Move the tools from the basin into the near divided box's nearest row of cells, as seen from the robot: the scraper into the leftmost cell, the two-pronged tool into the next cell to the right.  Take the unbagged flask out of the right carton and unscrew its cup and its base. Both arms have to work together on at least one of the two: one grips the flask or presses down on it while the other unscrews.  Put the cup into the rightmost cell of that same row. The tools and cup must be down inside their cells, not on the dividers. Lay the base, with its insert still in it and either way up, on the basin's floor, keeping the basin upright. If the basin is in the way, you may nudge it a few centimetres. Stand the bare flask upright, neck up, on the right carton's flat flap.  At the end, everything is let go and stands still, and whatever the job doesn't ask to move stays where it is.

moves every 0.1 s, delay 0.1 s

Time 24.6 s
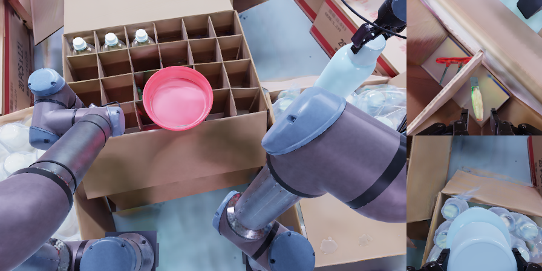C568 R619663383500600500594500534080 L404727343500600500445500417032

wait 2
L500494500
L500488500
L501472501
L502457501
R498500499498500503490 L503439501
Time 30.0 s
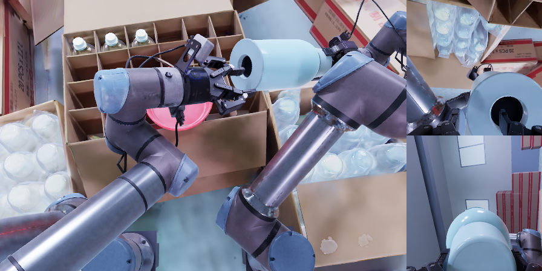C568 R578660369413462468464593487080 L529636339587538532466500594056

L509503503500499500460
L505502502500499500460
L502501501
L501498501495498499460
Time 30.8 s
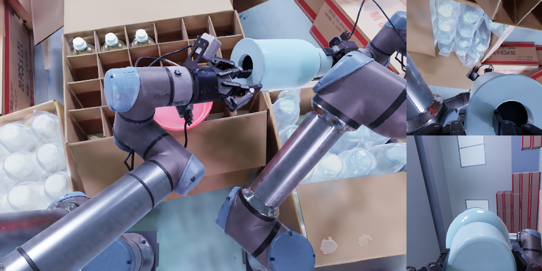C568 R578660369413462468464593487080 L532637340586539532462508592038

L504483508458481485490
L503483510455480484490
L502483512454479483490
L501484514453479483490
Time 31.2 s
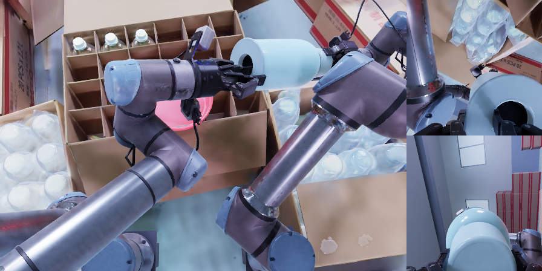C568 R578660369413462468464593487080 L533633342586539532452542577038

L500485515453479483490
L499487516452479483490
L497489517452479482490
L496491518452479482490
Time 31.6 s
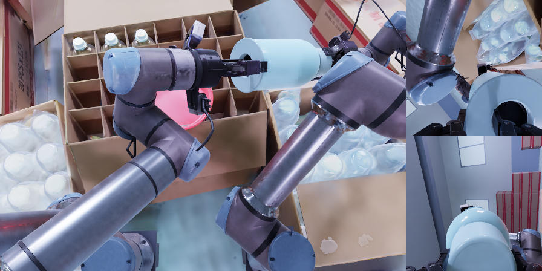C568 R578660369413462468464593487080 L533630345586539532450574545038

L495493519453479482490
L494495519453479483490
L493497520453479483490
L493498517460482486490
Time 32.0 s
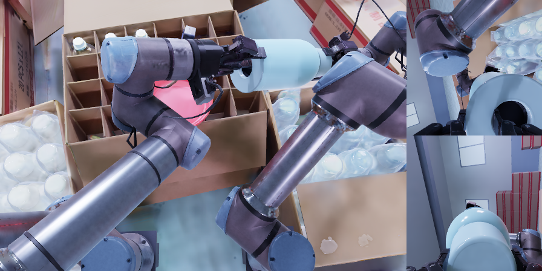C568 R578660369413462468464593487080 L532628349587538532458591504038

L493499514466485488490
L489497507477490492490
L485494501486494495490
L474489495492497497490
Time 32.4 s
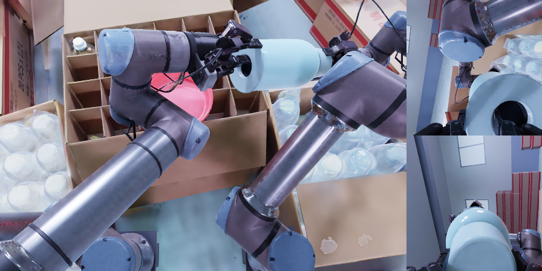C568 R578660369413462468464593487080 L530627353586539532470591472038

L465484489497498498490
L464484488
L466486488
L476490491
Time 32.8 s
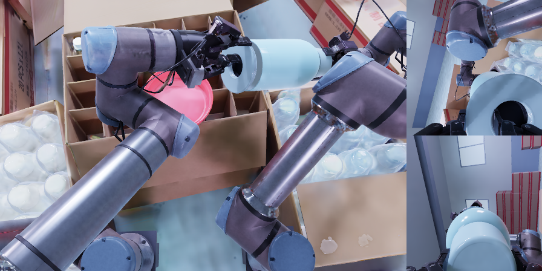C568 R578660369413462468464593487080 L524624351587538532472590468038

L484494494
L491496496
L495498498
L497499499
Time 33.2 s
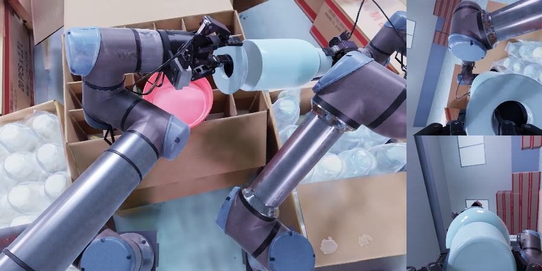C568 R578660369413462468464593487080 L519622349587538533472591468038

hold
hold
hold
hold
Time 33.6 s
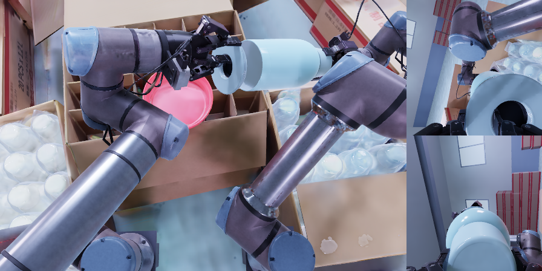C568 R578660369413462468464593487080 L519622349587538533472591468038

L498506502499500503490
L495512504498501507490
L487528510495501516490
L480541515493502524490
L472559521490502533490
L465572525487503541490
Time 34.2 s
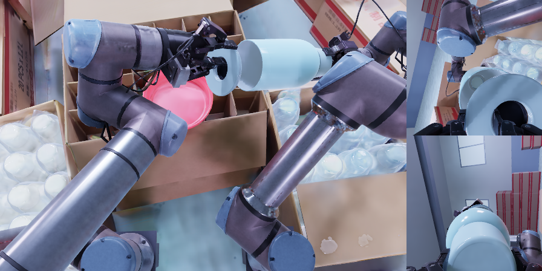C568 R578660369413462468464593487080 L516628351582549530462586465038

L460583528485503546490
L456588529484504549490
L453590529484504551490
L453590529484505551490
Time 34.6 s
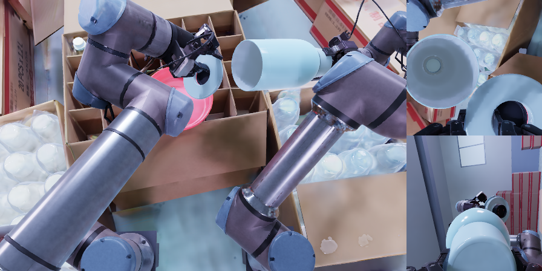C568 R578660369413462468464593487080 L507647358559577522435562457038

L453589528484505550490
L455589528485505549490
L461587524487504543490
L466586521489504536490
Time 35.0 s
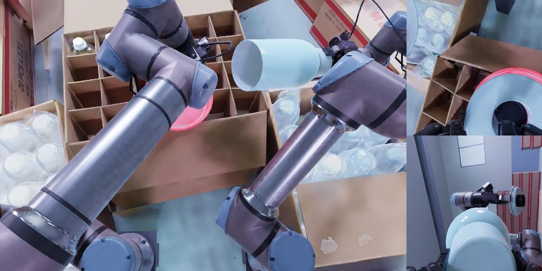C568 R578660369413462468464593487080 L496669365523597508415524453038

L476582515492503526490
L483579510495502517490
L490571506497501510490
L493566502499500505490
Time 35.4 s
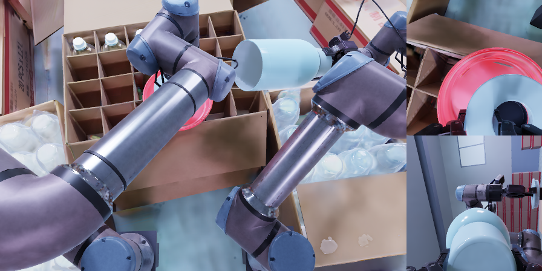C568 R578660369413462468464593487080 L489689369499600500411499454038

L496553501
L498544500
L499531500
L499523500
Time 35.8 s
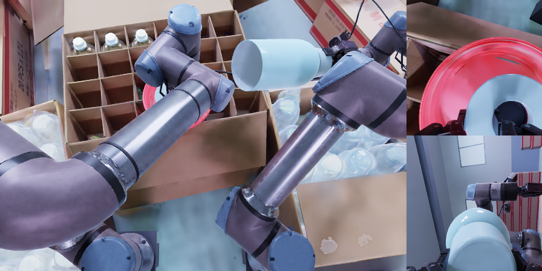C568 R578660369413462468464593487080 L488702369496600499411496454038

L500514500500500500519
L500509501500500500519
L500505501500500500519
L500503501500500500519
